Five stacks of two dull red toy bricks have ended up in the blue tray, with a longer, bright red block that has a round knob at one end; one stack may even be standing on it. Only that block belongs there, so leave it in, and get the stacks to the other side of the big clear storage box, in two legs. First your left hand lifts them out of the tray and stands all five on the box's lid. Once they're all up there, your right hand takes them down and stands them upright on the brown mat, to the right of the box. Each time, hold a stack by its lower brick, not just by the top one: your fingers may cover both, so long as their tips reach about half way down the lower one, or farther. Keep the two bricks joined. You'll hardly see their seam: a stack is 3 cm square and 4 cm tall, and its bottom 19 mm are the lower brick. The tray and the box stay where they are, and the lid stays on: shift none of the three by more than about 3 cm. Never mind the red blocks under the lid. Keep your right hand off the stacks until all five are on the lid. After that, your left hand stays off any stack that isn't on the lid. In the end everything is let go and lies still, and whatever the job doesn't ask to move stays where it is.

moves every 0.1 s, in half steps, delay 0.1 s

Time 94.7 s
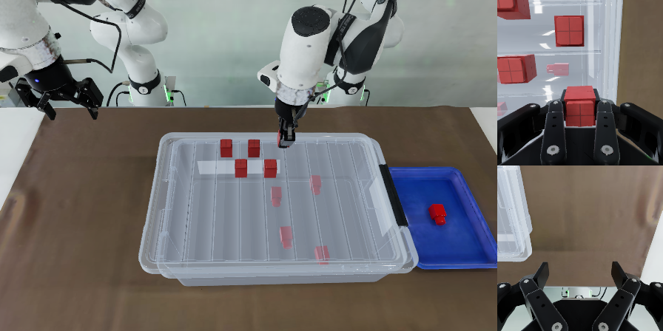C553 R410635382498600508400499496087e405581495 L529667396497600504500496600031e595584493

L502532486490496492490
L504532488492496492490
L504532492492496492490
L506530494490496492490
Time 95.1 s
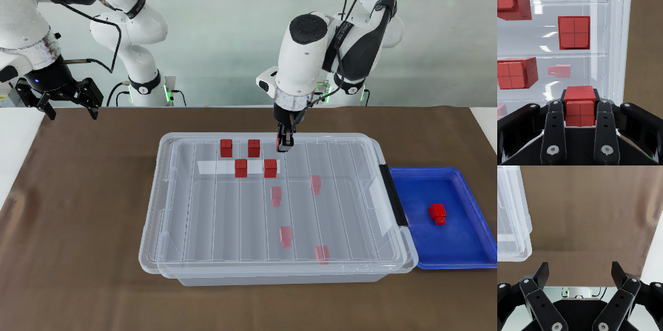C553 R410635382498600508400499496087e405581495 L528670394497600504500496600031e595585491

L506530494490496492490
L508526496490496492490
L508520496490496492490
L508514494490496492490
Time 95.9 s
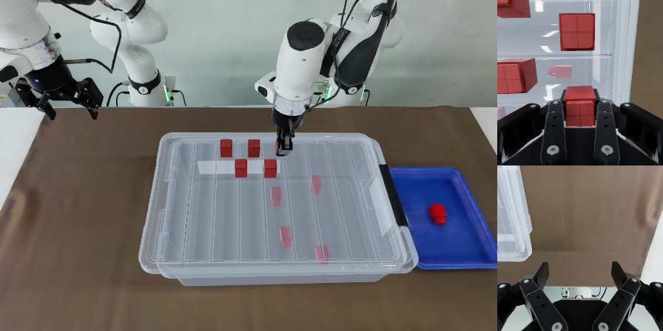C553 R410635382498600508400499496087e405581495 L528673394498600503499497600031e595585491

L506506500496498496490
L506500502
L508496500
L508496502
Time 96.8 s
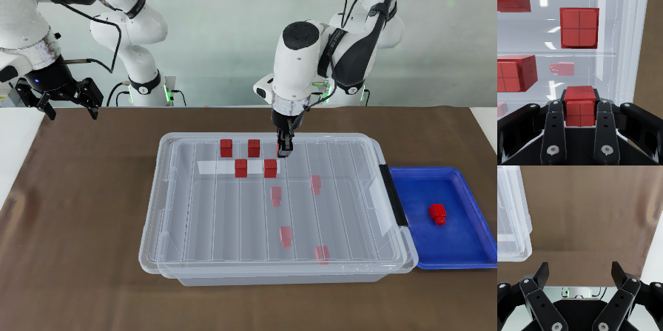C553 R410635382498600508400499496087e405581495 L529675393500600500498500600031e595585491

hold
hold
hold
L498500500500500502525
L498500500500500502525
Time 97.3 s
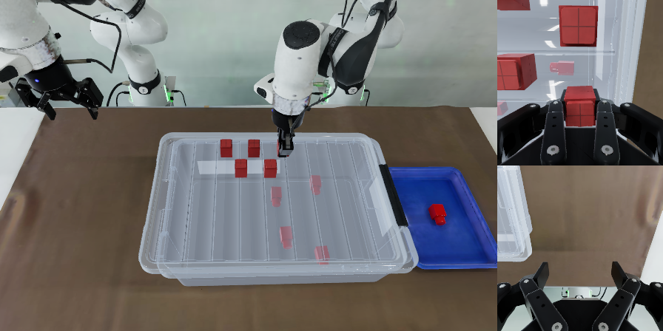C553 R410635382498600508400499496087e405581495 L529674394501600500498500600031e595585492

L498500500500500502525
L498500500500500500518
R528510503498500500495 L498484500500500500506
R556518508498500500495 L498466500
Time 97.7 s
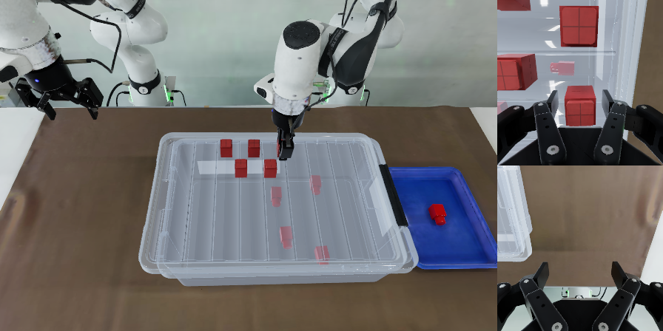C553 R410635382498600508400499496087e405581495 L529674393500600500498500600056e595585492

R560520508498500500495 L498464500
R570524512498502500495 L498440502
R570524514496502498495 L498420502
R562522514 L496418500
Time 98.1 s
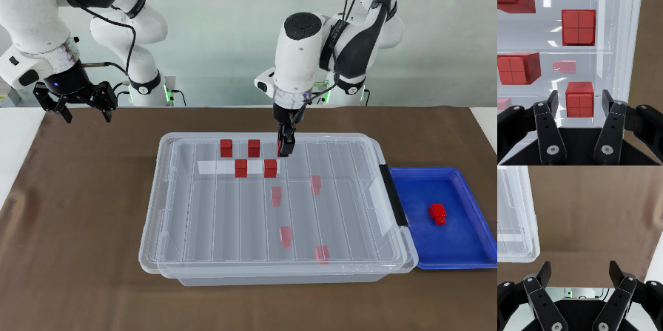C553 R418638383498600508400498495080e406581495 L530670394501600498498502600056e595584494

R560522516496504498500 L510412500
R559520520496504498500 L524414503
R563520520496504498500 L536414503506502502500
R575522522494504498491 L556430506506502504500
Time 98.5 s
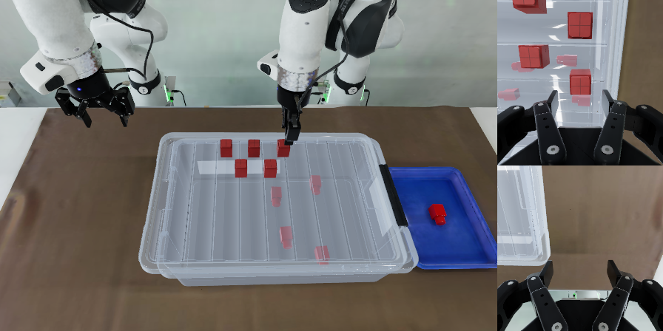C553 R427641383497600507400498495077e408581496 L532657394502600497497503600056e596583496

R585526524494504496491 L572446508506504504500
R593528527494504496488 L586468512508504504500
R595530527494504496500 L594484517508504504500
R595530527494504496492 L595496523508504504500
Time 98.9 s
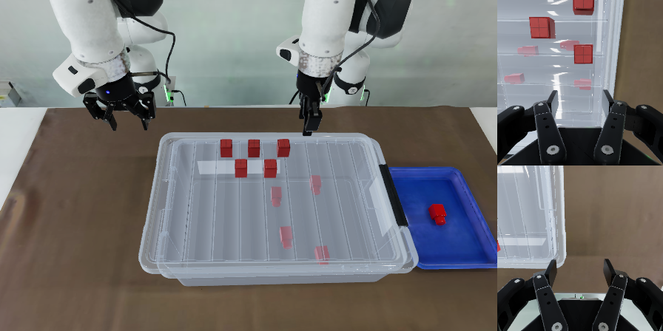C553 R439645385498600505400498495066e409581497 L543649393502600497497503600056e598581501

R593530527496504496495 L595500525506504504500
R593530525496504496492 L593500527506504504500
R593530523496504496500 L591500527504504504500
R595532519496504496500 L591500525504502506500
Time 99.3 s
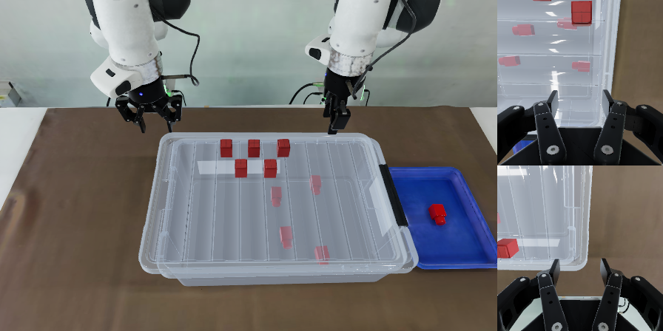C553 R453649387498600503400498495058e411581497 L558649394503600499497501600056e601580507

R596534517496504496500 L591500523504502506500
R596536515496504496500 L589500521504504506500
R598538511496504496500 L590500519502504506500
R570530506 L558502516502504506500
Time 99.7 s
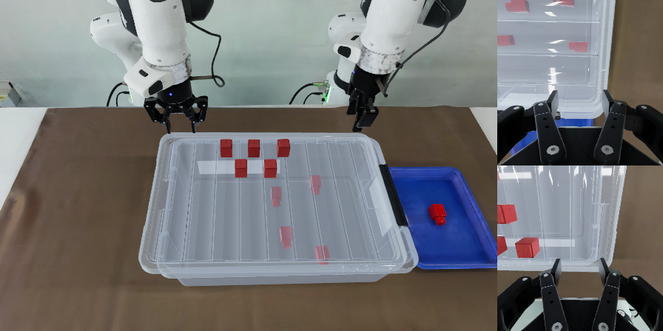C553 R467653390499600501400499496056e413581497 L574648396503600499496501600056e603579513

R540520501 L552502515502504506500
R516512496 L544502513502504506500
R504506494 L544500509502504506500
R504504496 L532500507500504506500
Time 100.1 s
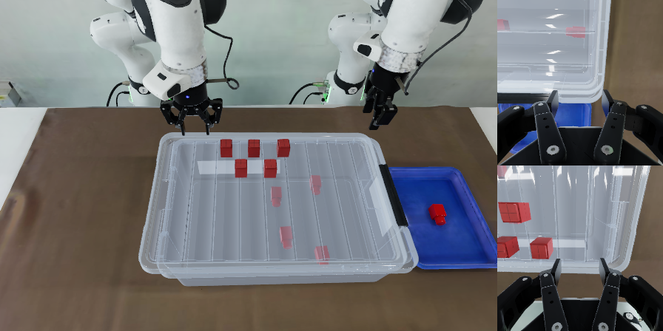C553 R473655391500600500400500496056e415582496 L583648398502600500496500600056e605578516

R504504496 L526500507500504506500
R502504496 L522500507500504506500
R502506498 L520500507500504506500
R502504498 L520500505502504504500
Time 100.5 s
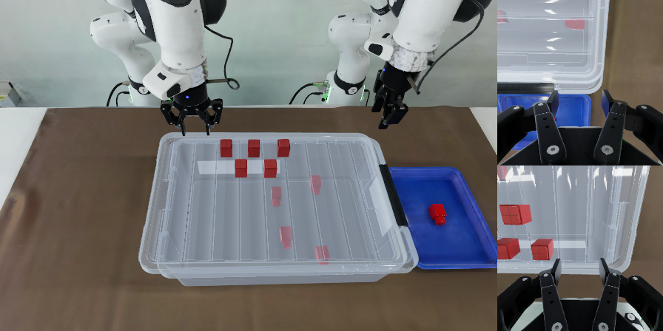C553 R473655391500600500400500497056e415582496 L589648399502600500496500600056e605578518

L516500502502504504500
L514500502502504504500
L514500502502504504500
L516500504500504504500
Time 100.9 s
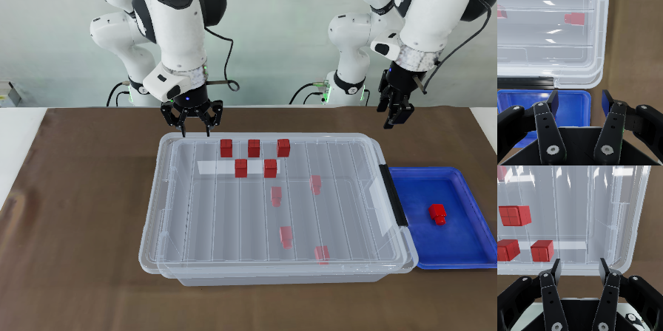C553 R473656391500600500400500497056e415582496 L592648399502600500496500600056e606578518

L512498504500504504500
L506498504500504504500
L502498502500504504500
L498500502500504504500
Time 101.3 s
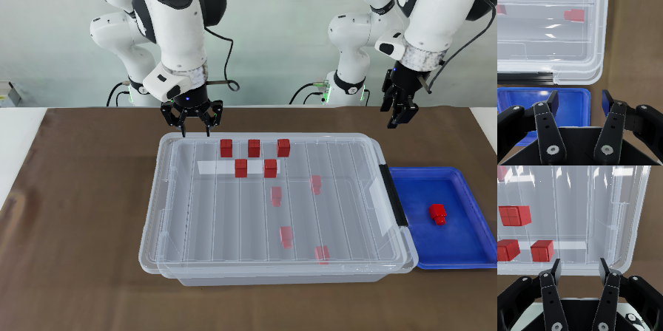C553 R474656391500600500400500497056e415582496 L594648400502600500496500600056e606578519

L498500500500504504500
hold
L496500500
L494500500
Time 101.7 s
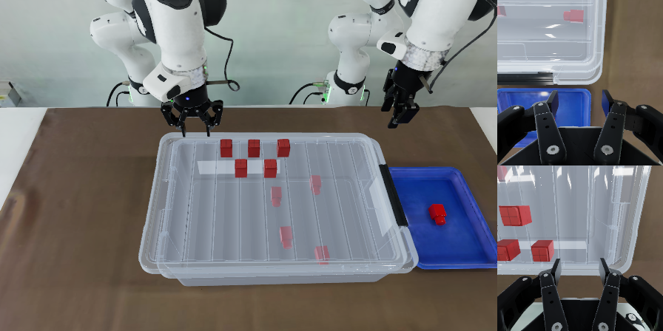C553 R474656391500600500400500497056e415582496 L594648400501600500497500600056e606578519

L494500502
L496500502
hold
hold
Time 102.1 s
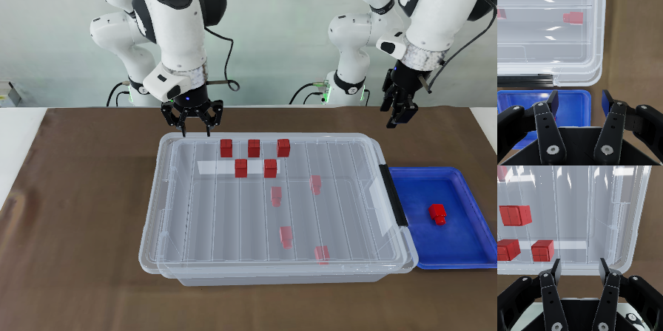C553 R474656391500600500400500497056e415582496 L594648400500600500498500600056e606578519

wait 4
R508474502
R516448502
R544450507
R568462510
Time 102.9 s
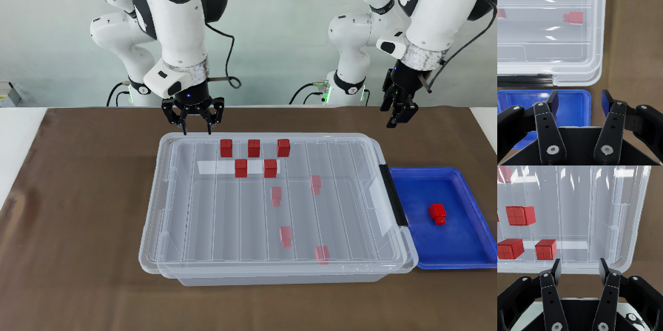C553 R475652391501600499400501497056e415582495 L594648400500600500498500600056e606578519

R582500510
R588532509
R570566500504500504500
R550586493
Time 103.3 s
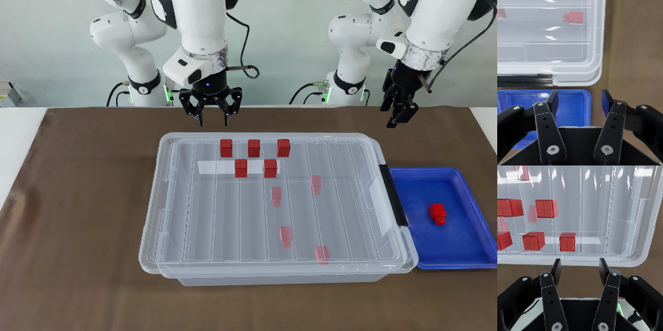C553 R486650394502600499400502497056e417583494 L594648400500600500498500600056e606578519

R528592487
R510586488
R498574492
R494550496498502506500
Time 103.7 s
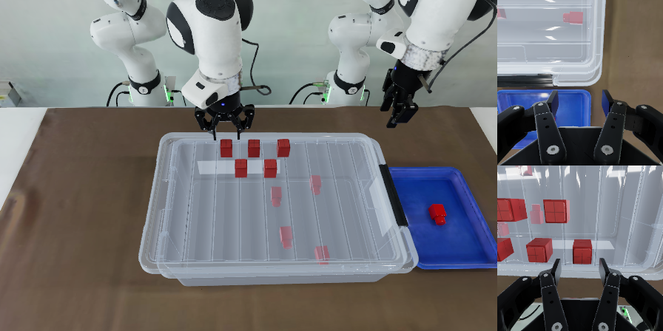C553 R492662393502600501400502497056e420585489 L594648400500600500498500600056e606578519

R492540498498502506500
R490534498496500506500
R492536498496500506500
R492536496496500506500
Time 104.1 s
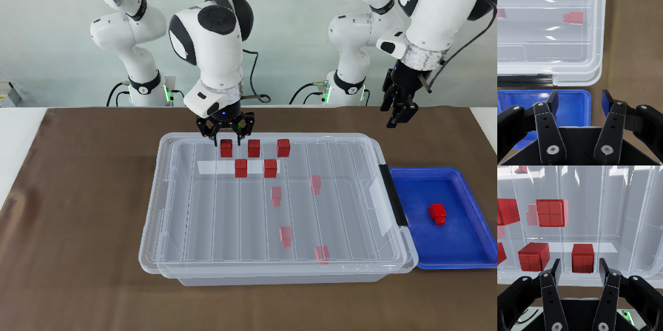C553 R493668393502600502400502497056e421585488 L594648400500600500498500600056e606578519

R490534496496500506500
R492532496496500506500
R492530496496500506500
R492530496496500506500
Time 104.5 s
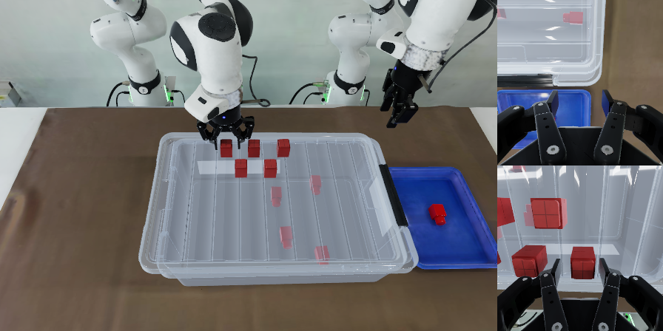C553 R493671393503600502400503497056e421585488 L594648400500600500498500600056e606578519

R490524494496500506500
R490520494498500506500
R490514494498500506500
R492512494496500506500
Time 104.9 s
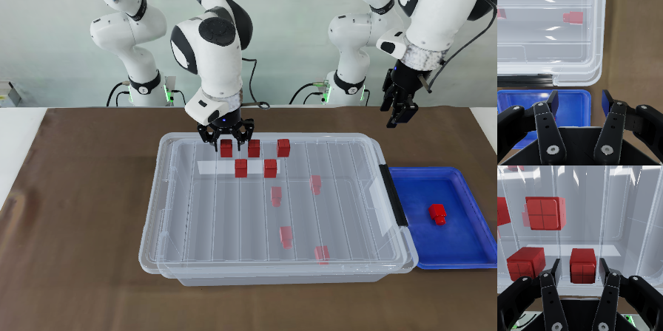C553 R493673393503600502400503497056e421585488 L594648400500600500498500600056e606578519

R492510494496500506500
R492510494496500506500
R494510496
R496508498
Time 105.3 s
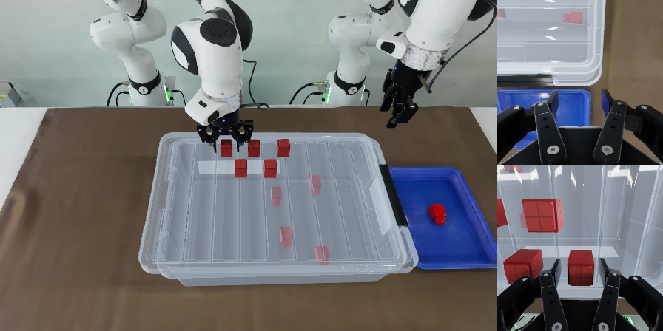C553 R492674393501600500400501498056e421585488 L594648400500600500498500600056e606578519

R498504498
hold
hold
hold
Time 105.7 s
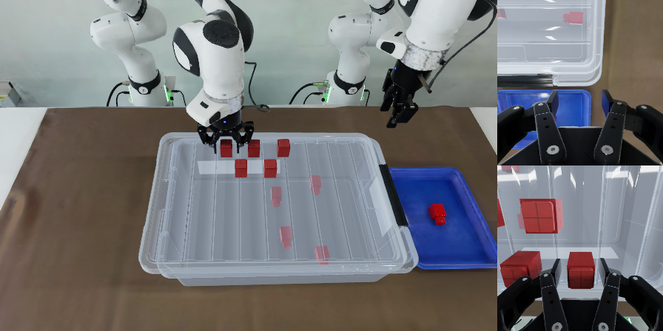C553 R492675393500600500400500497056e421585488 L594648400500600500498500600056e606578519

hold
hold
R500500500500498500460
R500500502500498500460
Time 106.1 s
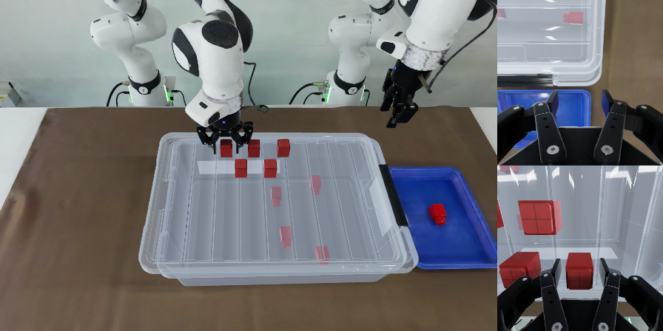C553 R491675393500600500400500498055e421585488 L594648400500600500498500600056e606578519

R500500500500498500460
R500500500500498500463
R500500500500500500469
R500500500500500500469
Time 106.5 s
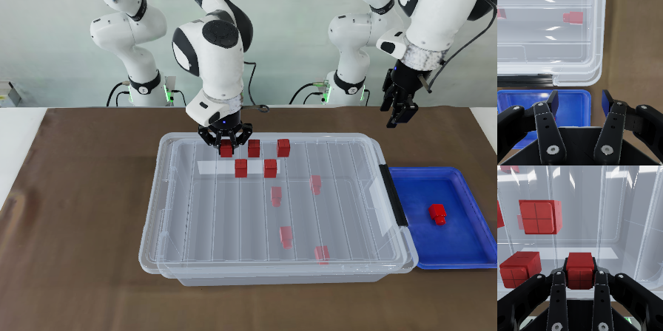C553 R492675393500600500400500497031e421585488 L594648400500600500498500600056e606578519

R500480500500500500469
R500458500
R470434501
R440418506
R412428509
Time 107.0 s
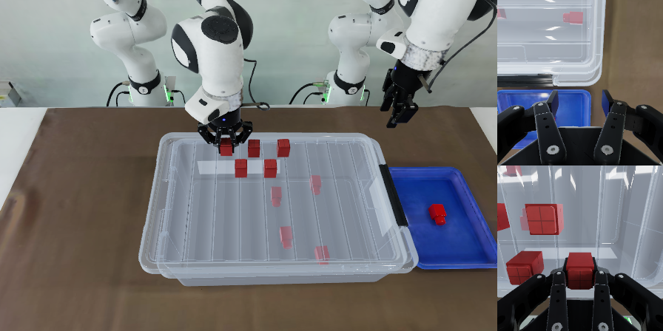C553 R491671392500600499400500498031e420585488 L594648400500600500498500600056e606578519

R396446513
R391470519
R393488527
R397498531506498496490
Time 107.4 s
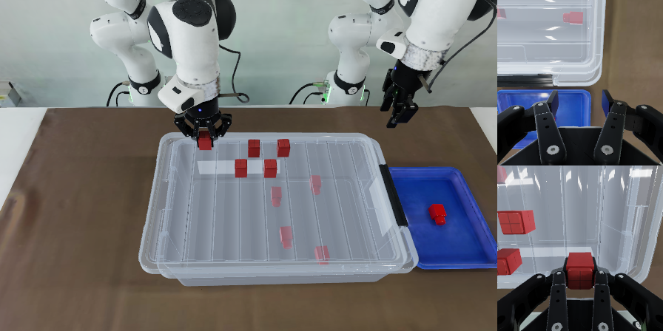C553 R477664390498600498400498498031e416583493 L594648400500600500498500600056e606578519

R401498533504498494490
R403496531504498494490
R405494529502498492490
R407494527502498492490
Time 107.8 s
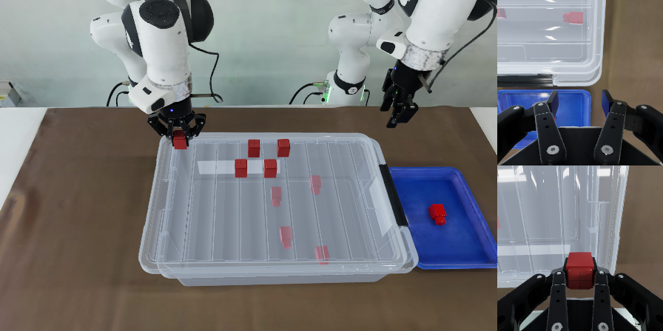C553 R461665391496600500400496498031e412581499 L594648400500600500498500600056e606578519

R407494527500498492490
R409498525500500492490
R409502525500500492490
R411510525500498492490
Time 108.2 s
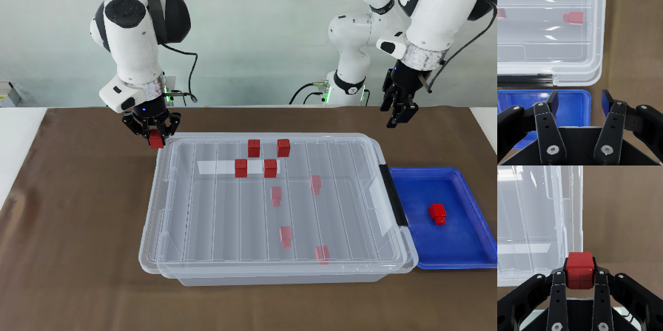C553 R446665392496600500400496498031e409580504 L594648400500600500498500600056e606578519

R413518524500498492490
R419530524500498492490
R423540522500498492490
R431552522500498492490
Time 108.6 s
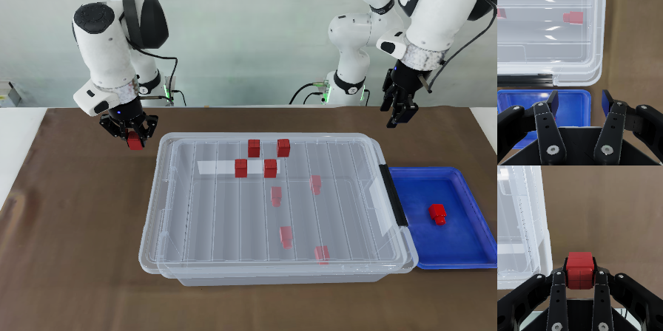C553 R432669392497600500400497498031e406579507 L594648400500600500498500600056e606578519

R437560520500498492490
R447568520500498494490
R455574519498498494490
R465580517498498494490
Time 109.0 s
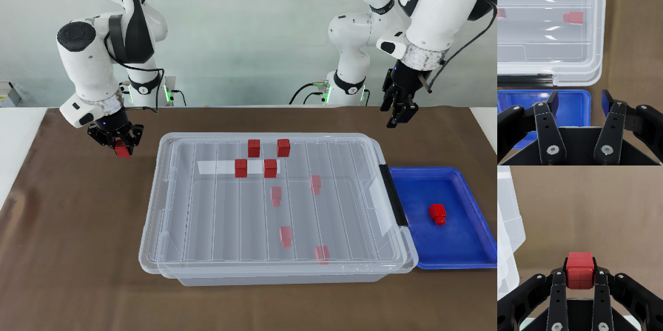C553 R421679393497600501400497498031e405579507 L594648400500600500498500600056e606578519

R470586513
R472590509
R472594505
R472596501
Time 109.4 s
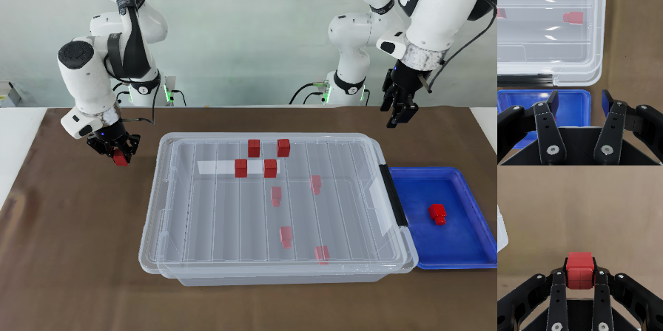C553 R416691395498600499400498498031e405579506 L594648400500600500498500600056e606578519

R474596501
R482568499
R486562500
R490556498
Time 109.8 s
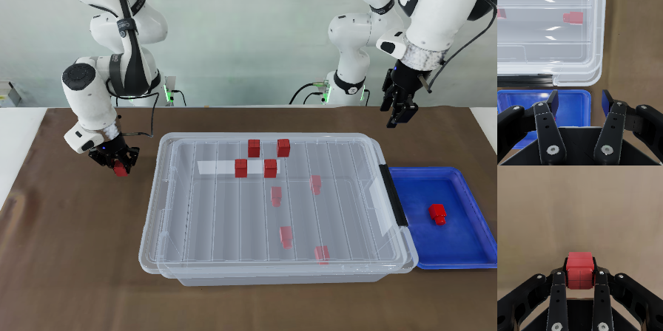C553 R413705396498600500400498498031e405580500 L594648400500600500498500600056e606578519

R490554500
R492540500
R494536500
R498532498
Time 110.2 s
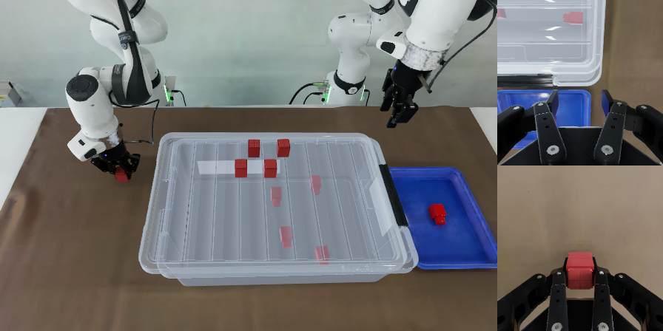C553 R411712396498600500400498497031e405581495 L594648400500600500498500600056e606578519

R498530498
R498528500
R498526500
R498524498
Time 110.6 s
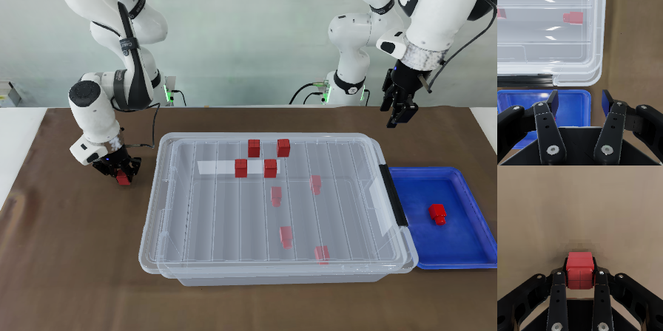C553 R411716396498600500400498497031e406582493 L594648400500600500498500600056e606578519

R498522498
R498522498
R498518500
R500512500
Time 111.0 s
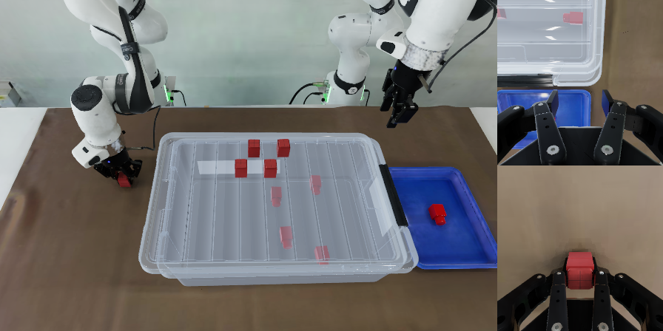C553 R411719396498600500400498497031e406583491 L594648400500600500498500600056e606578519

R500506500
hold
hold
hold
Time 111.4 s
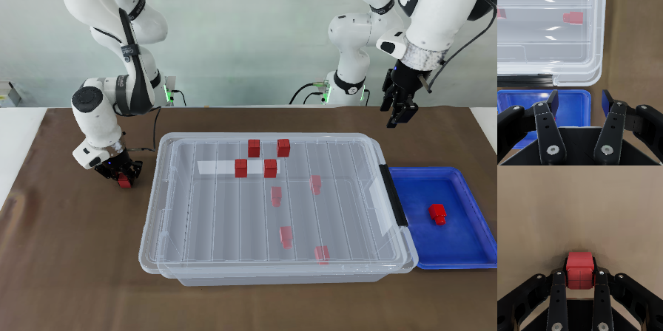C553 R411720396498600500400498497031e406583490 L594648400500600500498500600056e606578519

hold
hold
hold
hold
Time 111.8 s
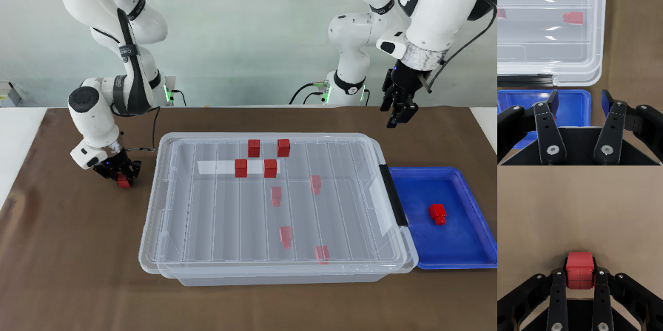C553 R411720396500600500400500497031e406583490 L594648400500600500498500600056e606578519

R504502500
hold
R502502500500502500525
R502502500500502500525
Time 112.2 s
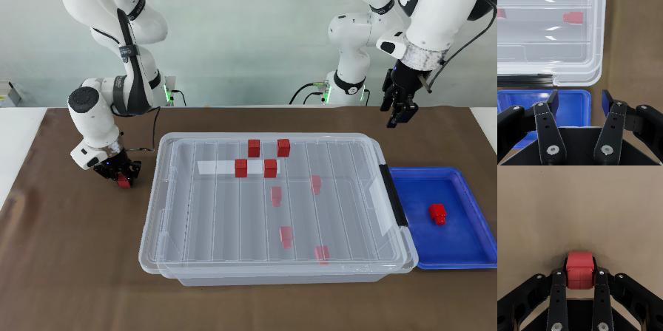C553 R411720396500600500400500497031e406583490 L594648400500600500498500600056e606578519

R500502500500502500525
R500500500500502500515
R500462500
R500424500
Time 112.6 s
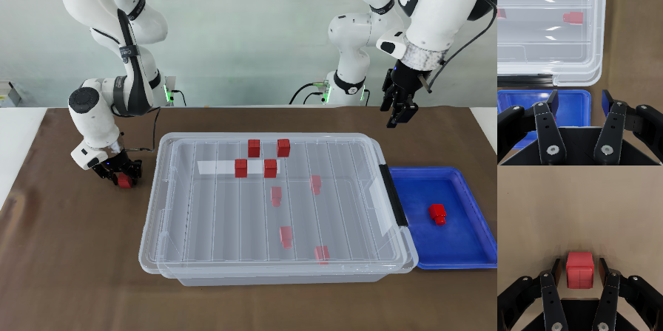C553 R411720396500600500400500498056e406583490 L594648400500600500498500600056e606578519

R510376496
R520338499
R538318497
R532362503
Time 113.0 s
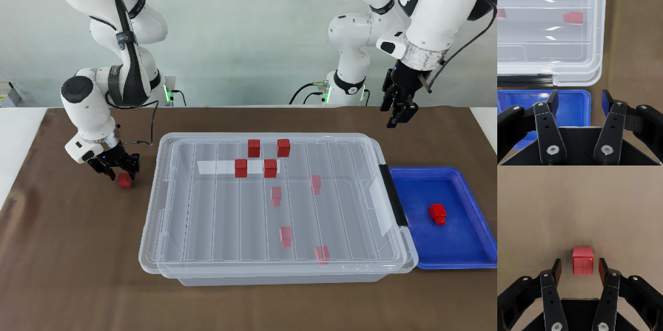C553 R413707393501600500400501497056e405581496 L594648400500600500498500600056e606578519

R540370501
R546376499
R556362492
R570352486
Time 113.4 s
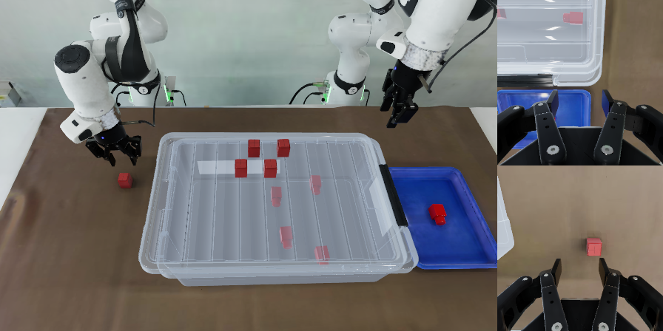C553 R420688392502600499400502496056e405580504 L594648400500600500498500600056e606578519

R581348482
R597364479
R609380473
R607414471504504504500
